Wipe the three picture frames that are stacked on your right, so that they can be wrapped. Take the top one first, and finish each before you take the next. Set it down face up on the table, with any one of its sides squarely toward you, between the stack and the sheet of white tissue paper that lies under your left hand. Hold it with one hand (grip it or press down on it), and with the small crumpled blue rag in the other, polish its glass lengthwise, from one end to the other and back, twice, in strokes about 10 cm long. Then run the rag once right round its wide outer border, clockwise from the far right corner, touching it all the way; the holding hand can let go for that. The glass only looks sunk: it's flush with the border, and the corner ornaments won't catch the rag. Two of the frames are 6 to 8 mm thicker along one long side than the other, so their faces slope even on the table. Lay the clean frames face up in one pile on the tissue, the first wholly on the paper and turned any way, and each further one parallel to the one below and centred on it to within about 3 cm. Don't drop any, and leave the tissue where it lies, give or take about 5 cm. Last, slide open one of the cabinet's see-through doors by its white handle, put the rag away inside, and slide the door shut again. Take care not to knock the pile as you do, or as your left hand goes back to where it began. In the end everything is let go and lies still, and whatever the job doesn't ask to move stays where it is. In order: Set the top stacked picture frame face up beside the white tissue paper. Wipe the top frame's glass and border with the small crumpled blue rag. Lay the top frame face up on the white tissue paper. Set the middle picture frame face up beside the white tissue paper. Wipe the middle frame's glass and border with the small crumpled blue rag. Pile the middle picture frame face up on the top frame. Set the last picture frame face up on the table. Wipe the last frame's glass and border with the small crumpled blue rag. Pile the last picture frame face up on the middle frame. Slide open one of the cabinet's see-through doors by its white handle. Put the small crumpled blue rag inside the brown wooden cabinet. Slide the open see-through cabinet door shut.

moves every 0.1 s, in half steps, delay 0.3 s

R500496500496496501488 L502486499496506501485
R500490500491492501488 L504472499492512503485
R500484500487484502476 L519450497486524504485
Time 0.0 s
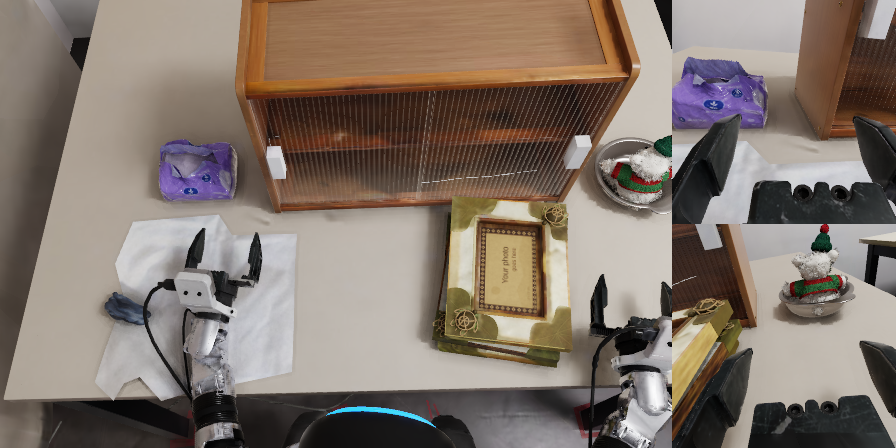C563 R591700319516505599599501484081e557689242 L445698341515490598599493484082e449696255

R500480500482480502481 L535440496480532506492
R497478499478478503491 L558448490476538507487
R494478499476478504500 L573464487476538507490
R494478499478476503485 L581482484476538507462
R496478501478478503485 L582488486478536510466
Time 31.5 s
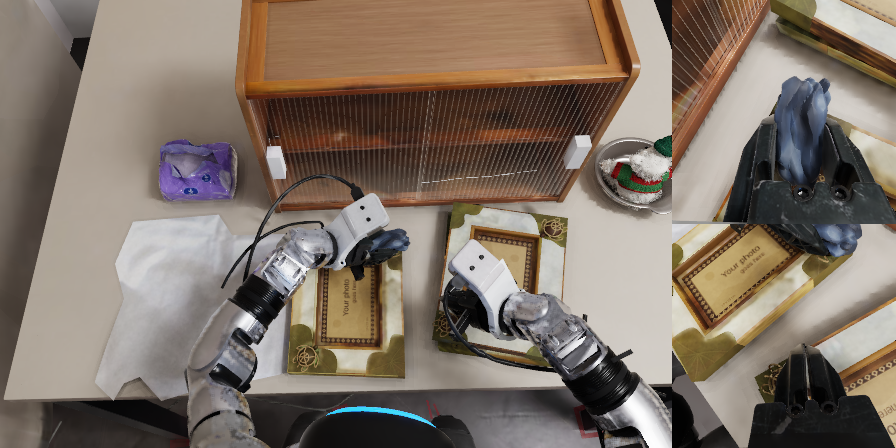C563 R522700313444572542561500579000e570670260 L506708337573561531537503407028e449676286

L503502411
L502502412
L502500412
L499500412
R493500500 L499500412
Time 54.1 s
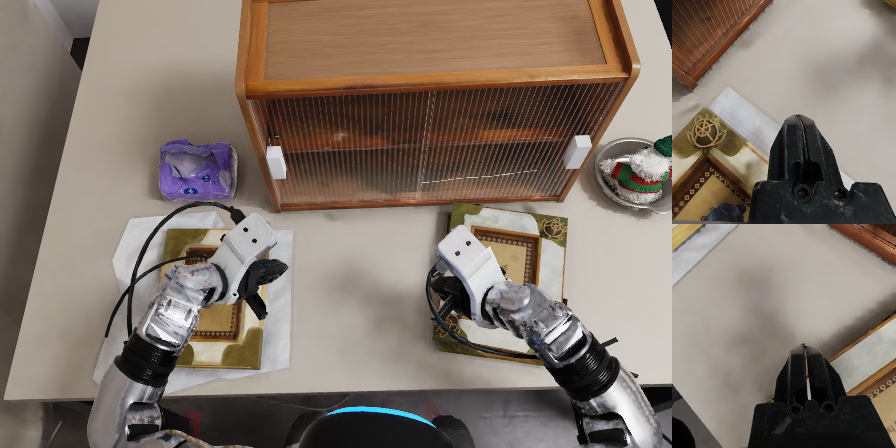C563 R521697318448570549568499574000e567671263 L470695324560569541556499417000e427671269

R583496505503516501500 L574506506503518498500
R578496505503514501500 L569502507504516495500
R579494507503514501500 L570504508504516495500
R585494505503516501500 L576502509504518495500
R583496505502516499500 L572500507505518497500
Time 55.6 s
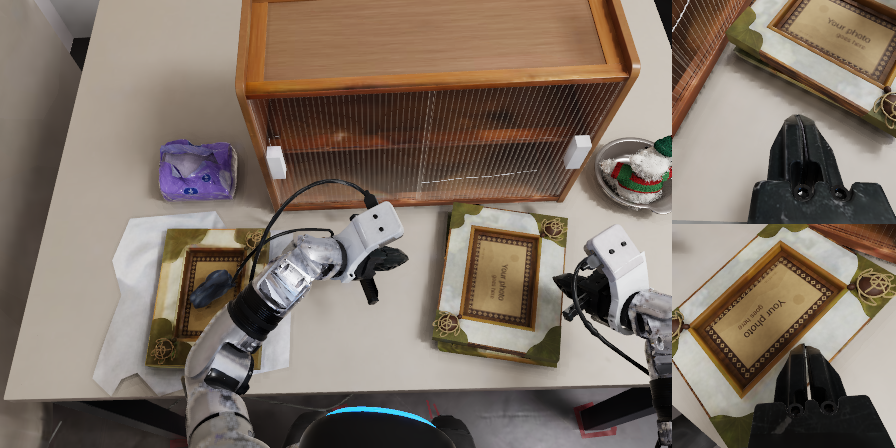C563 R564696318455568558580502559000e576663250 L513697327575561523531498405000e450676286

R534498497 L527498501506504501500
R532496498 L527496501506504501500
R531498496 L527496501504504499500
R532498498 L529496500504504499500
R527498497 L524494501506504498500
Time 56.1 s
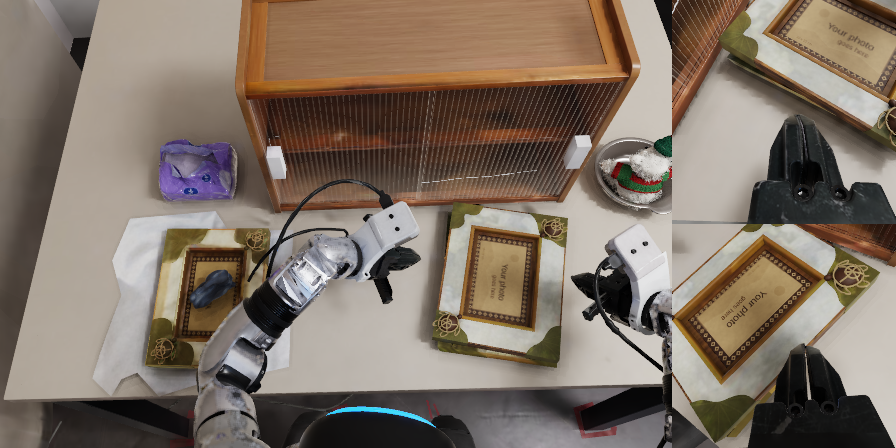C563 R569696318456568558580502559000e576662251 L516699328575562523532498405000e454677287

R519498497 L519492499507504500500
R514498496 L516490499507504500500
R513498498 L515492497504504499500
R513498498 L517490496504504499500
R512498497 L517490496504506499500
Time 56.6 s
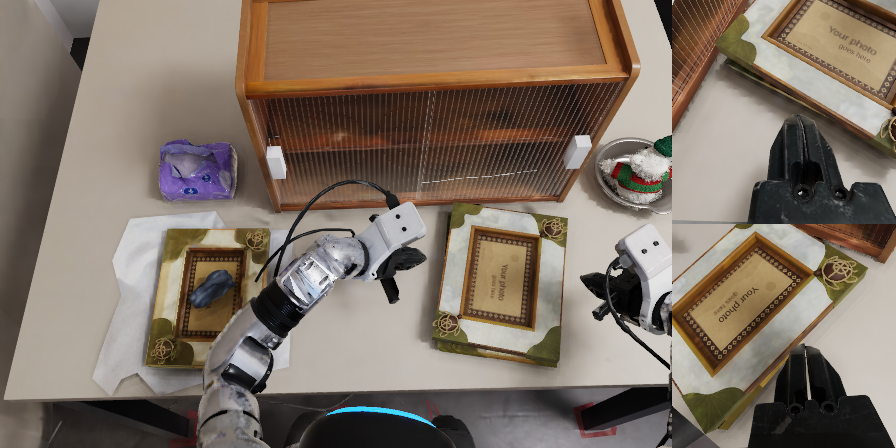C563 R572696318456568559580501559000e576662251 L518700328574562524532498405000e456677288

R511498498 L511492498
R508498497 L506496498
R506498498 L504498499
hold
hold
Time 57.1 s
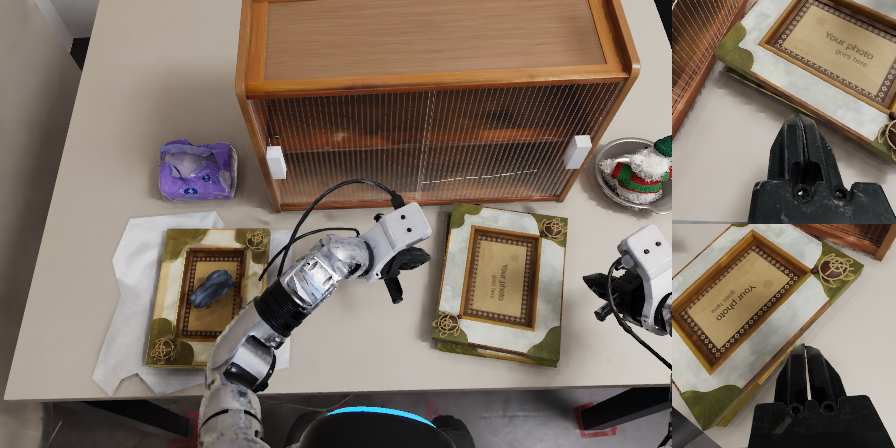C563 R573696318457569559581501558000e576662251 L520699328575562524530500405000e457677288

hold
hold
R497506499495498496500 L500504500497500507500
R496512498488496493500 L501510502494502513500
R491522497481494486500 L499524503491504526500
R489532495476494482500 L497534502489504534500
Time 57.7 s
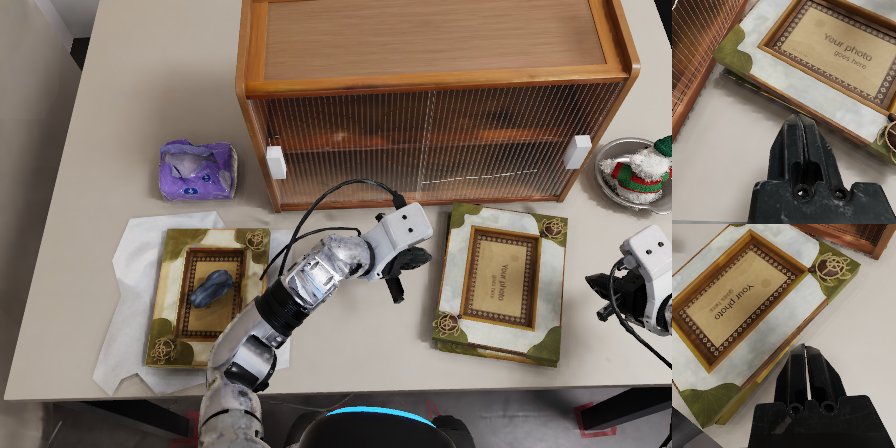C563 R573696318458569559581500558000e576661251 L520699328575562523530500405000e458676289

R487546494479496487500 L496548501490502528500
R488554496486498493500 L494558499492500520500
R487548499493500497500 L502550499497498509500
R489538502 L508538497
R482522505 L515524497
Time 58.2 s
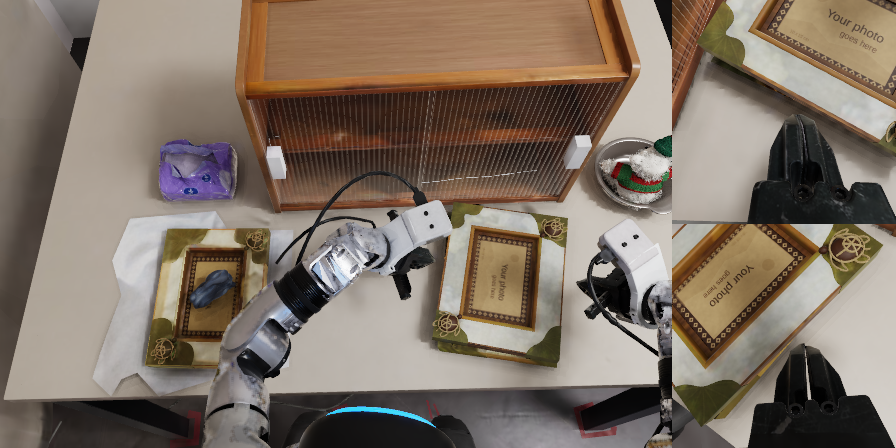C563 R571702317462579548579501561000e575661254 L521705329563576517526500404000e463672291

R477512506 L519512497
R469502504 L527504494
R465500504 L532494493
R455492504498496504500 L540486488
R447488504500492507500 L552476480499504496500
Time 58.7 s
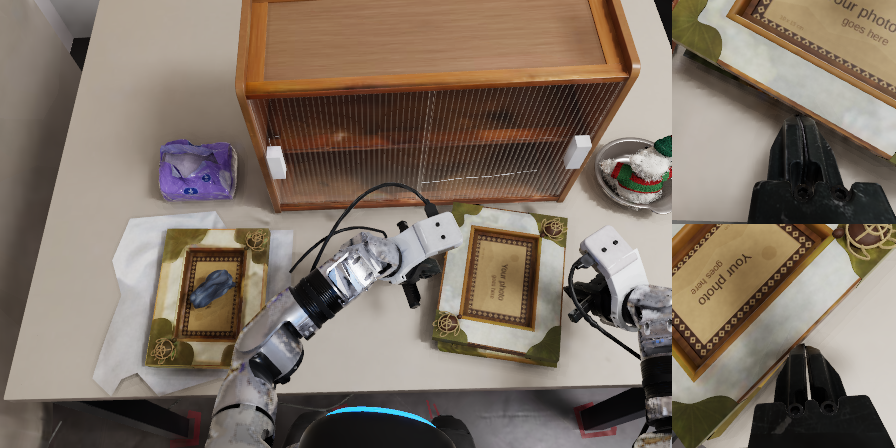C563 R569707318466581548580499560000e574664255 L524710328561577518528501404000e467673291

R446488505501490512500 L551474476497508492500
R441470506503486515500 L550458471497512488500
R440454507504486517500 L554442469497516485500
R443448509506484516500 L554436466499516484500
R445452511507484517500 L555440463498518482500
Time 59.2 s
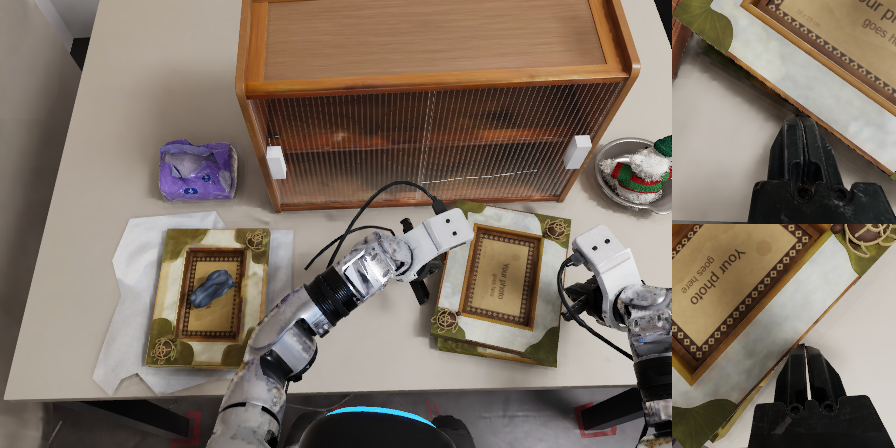C563 R569706317473584547583496555000e575663255 L525709330554581523535504406000e471671291

R442468510507482517500 L554454462495520482500
R440476511505482518500 L552464463496520483500
R442482510505480518500 L552470463496520483500
R442484510507480517500 L554472462496520483500
R443486509507482517500 L554470462497520481500
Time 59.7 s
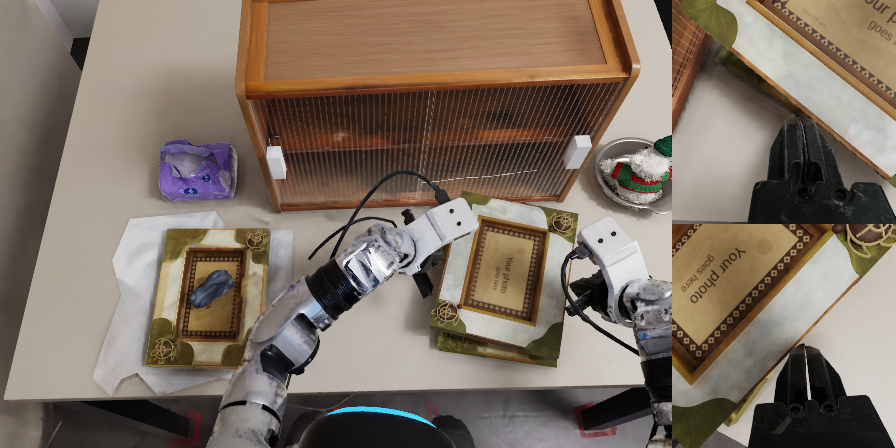C563 R569701317475585547584495554000e576660254 L525704330553581525536505407000e471669292

R445486511507482517500 L555470463497522481500
R445486511507482517500 L557470462497522481500
R445488511505482518500 L554472462496522483500
R445488511505482518500 L554472462496520483500
R429488509505476518500 L541472461496520483500
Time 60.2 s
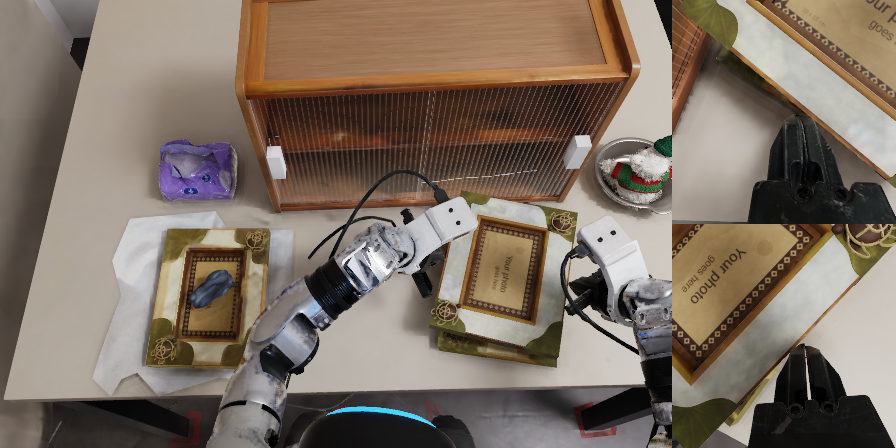C563 R569700317475584547584495554000e576660254 L525704330553581525537504407000e471669293

R413488507505470518500 L524474460496518483500
R389486507507466517500 L497474456496516483500
R374488505505464518500 L481476453496516483500
R395486505507470517500 L502474456497516485500
R396486502506470516500 L504472456499518484500
